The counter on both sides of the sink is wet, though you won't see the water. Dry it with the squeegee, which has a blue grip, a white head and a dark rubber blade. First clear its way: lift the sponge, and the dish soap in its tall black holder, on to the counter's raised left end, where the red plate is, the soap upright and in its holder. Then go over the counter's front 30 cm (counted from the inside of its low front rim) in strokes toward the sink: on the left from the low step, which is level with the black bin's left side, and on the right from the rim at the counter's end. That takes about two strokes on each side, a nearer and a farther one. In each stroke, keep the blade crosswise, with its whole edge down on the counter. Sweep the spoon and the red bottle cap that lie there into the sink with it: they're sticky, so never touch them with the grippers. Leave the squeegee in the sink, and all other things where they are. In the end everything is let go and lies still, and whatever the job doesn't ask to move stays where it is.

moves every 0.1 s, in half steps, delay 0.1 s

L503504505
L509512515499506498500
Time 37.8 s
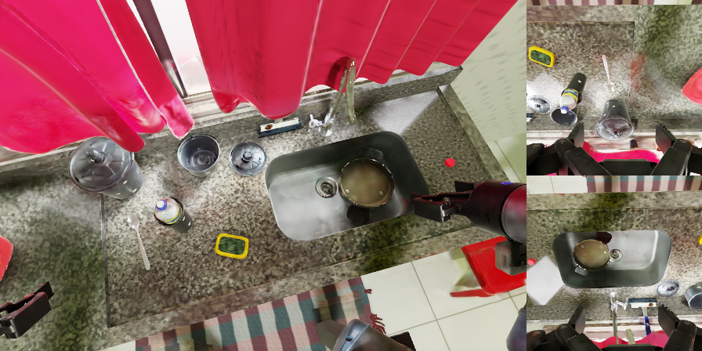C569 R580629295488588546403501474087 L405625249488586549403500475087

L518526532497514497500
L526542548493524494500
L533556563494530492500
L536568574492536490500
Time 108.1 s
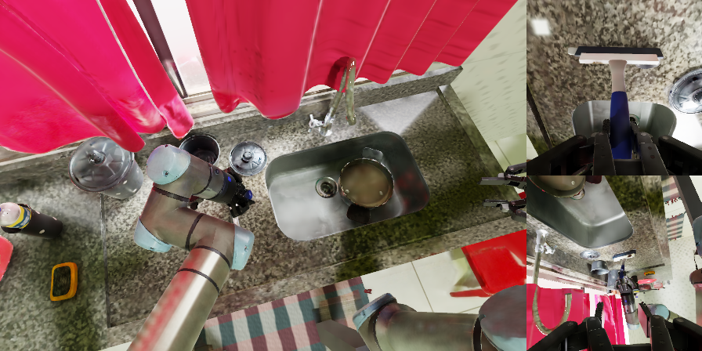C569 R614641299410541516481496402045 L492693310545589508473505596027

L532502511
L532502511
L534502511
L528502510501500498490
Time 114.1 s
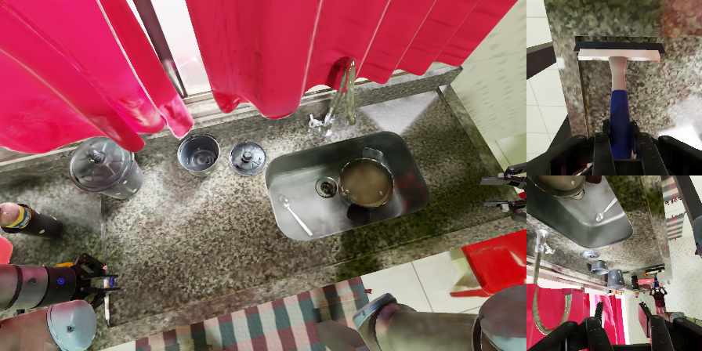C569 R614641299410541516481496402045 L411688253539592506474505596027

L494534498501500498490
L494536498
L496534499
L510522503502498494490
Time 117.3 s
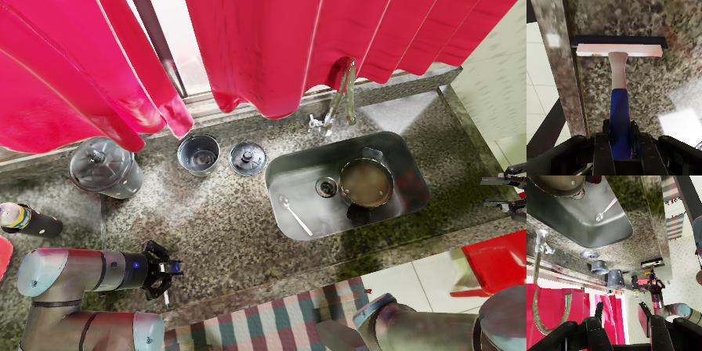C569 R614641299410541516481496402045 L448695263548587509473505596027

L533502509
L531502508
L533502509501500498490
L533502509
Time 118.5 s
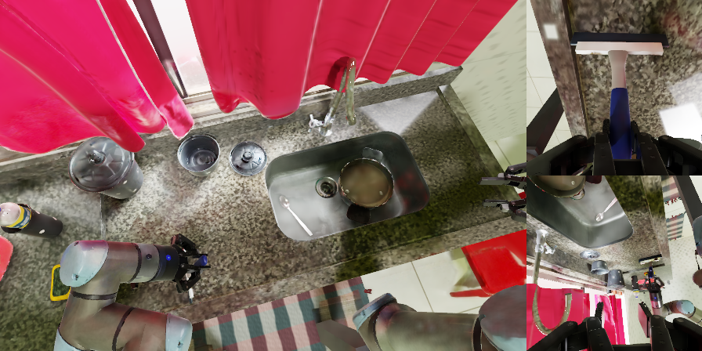C569 R614641299410541516481496402045 L465695267550586510473505596027

L528500510
L528498510
L531500508
L532500511501500498490
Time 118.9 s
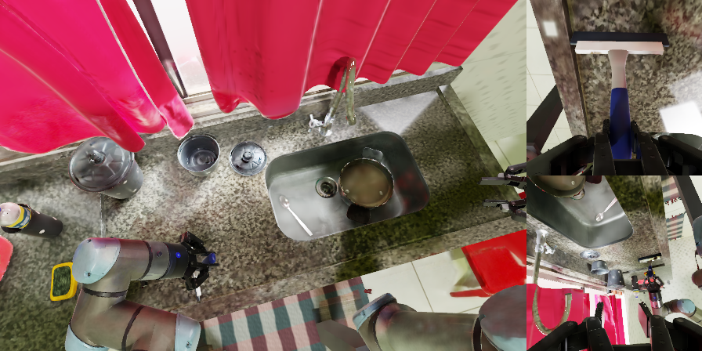C569 R614641299410541516481496402045 L470695269551586510473505596027

L532500511
L532500511
L534498511
L532500511501500498490
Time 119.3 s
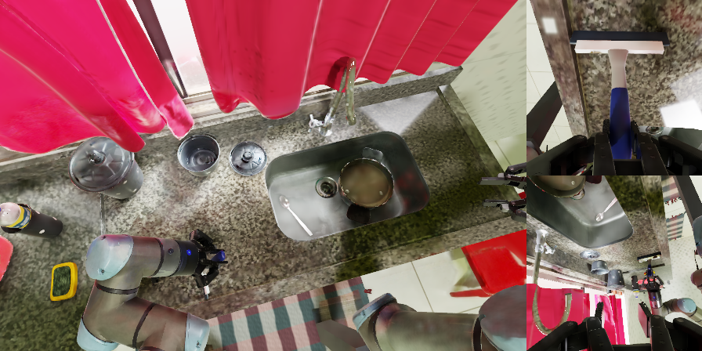C569 R614641299410541516481496402045 L476695270551585510473505596027

L530500510
L530500510
L530500510
L532500511
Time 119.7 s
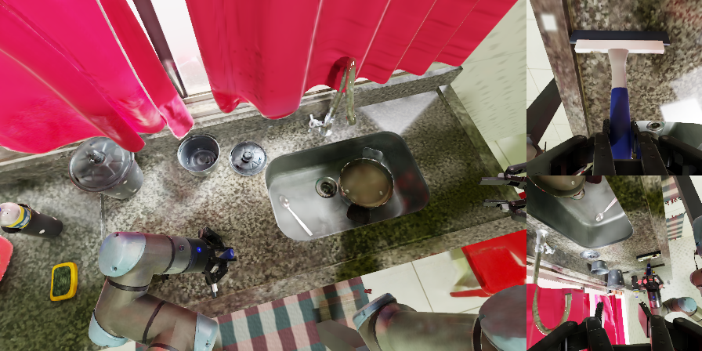C569 R614641299410541516481496402045 L481695272552585510473505596027

L532500511501500498490
L534498511
L532500511
L534500511
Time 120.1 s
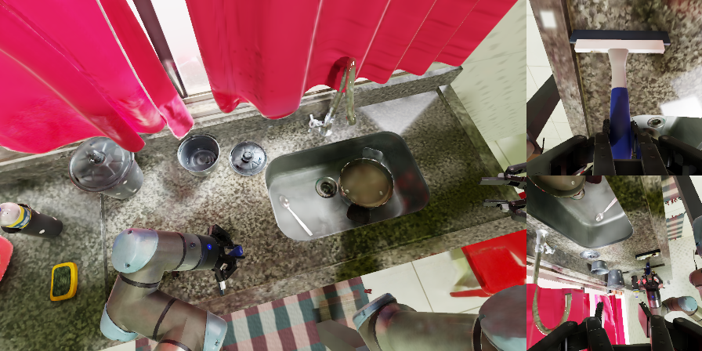C569 R614641299410541516481496402045 L487695273553584510473505596027

L528500510501500498490
L530498510
L531500508
L534500511
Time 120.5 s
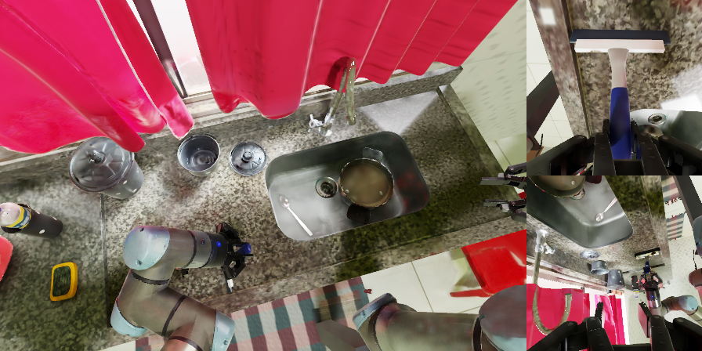C569 R614641299410541516481496402045 L493695275553584510473505596027

L532500511501500498490
L532500511
L533500509
L534500511501500498490
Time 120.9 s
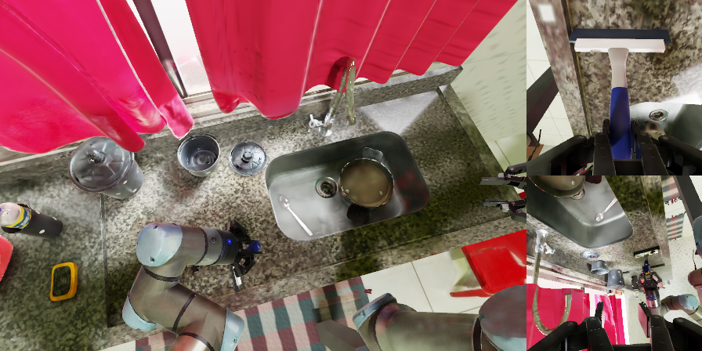C569 R614641299410541516481496402045 L498695276554584510473505596027

L530500510
L530500510
L531500508
L532500511502500499490
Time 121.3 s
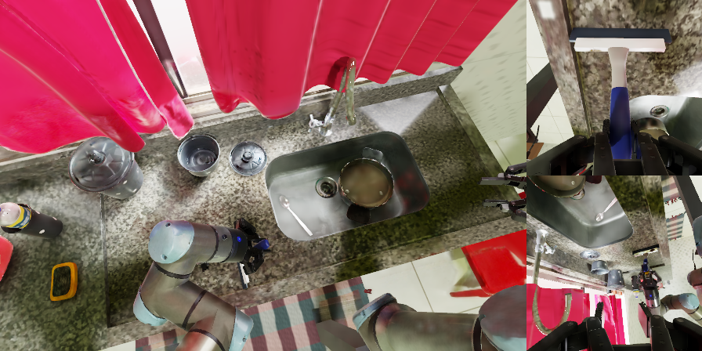C569 R614641299410541516481496402045 L504695278555583511473505596027

L532500511
L534500511
L534500511
L534500511501500498490
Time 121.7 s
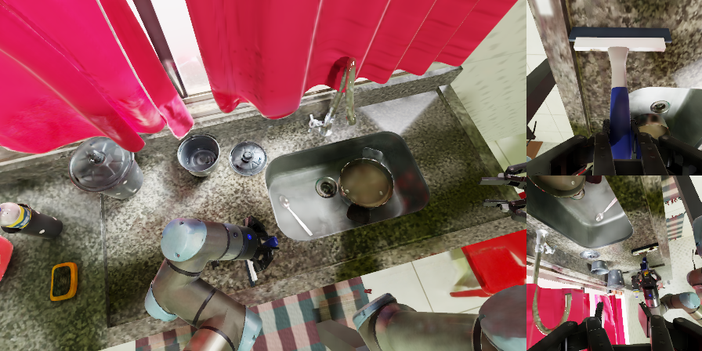C569 R614641299410541516481496402045 L509695280555583511473505596027

L528500510
L529500508
L531500508
L534500511501502498490
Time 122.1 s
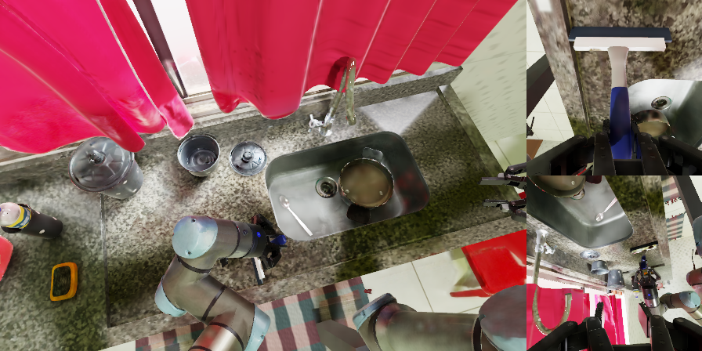C569 R614641299410541516481496402045 L515695281556582511473505596027

L534500511
L535500509
L535500509
L532500511501500498490
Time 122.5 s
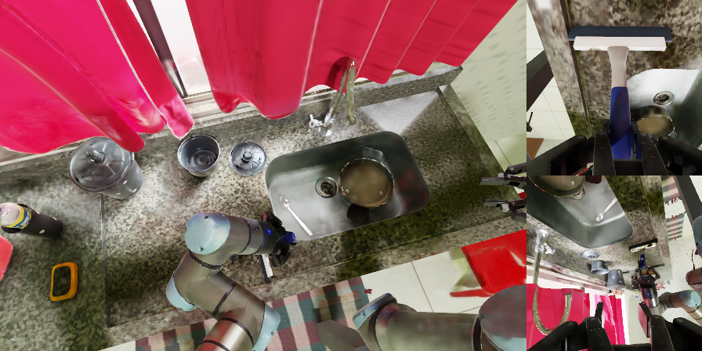C569 R614641299410541516481496402045 L521695283556582511474505596027

L528500510
L529500508
L533500509
L534500511501500498490
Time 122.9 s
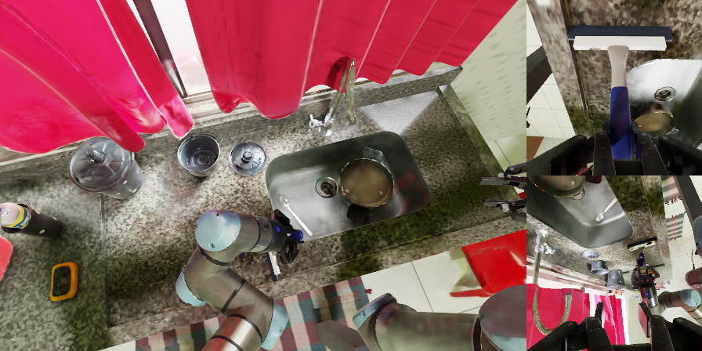C569 R614641299410541516481496402045 L526695284557581511474505596027

L534500511
L532500511
L535500509501500498490
L533500509
